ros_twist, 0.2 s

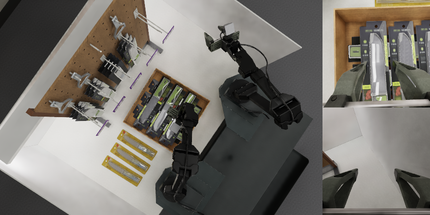R 288 -433 272, 75 -35 -56, -48 -87 -9, 68. L 175 27 77, 0 48 -88, 100 4 2, 54. Camera 251 54 1436, 3 -4 -100, -82 -57 0

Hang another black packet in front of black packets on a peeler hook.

right_twist: {linear: {x: 0.000, y: 0.000, z: 0.000}, angular: {x: 0.00, y: 0.00, z: 0.00}}
right_gripper: {position: 0.069}
left_twist: {linear: {x: -0.002, y: 0.004, z: -0.004}, angular: {x: 0.03, y: 0.00, z: 0.00}}
left_gripper: {position: 0.055}
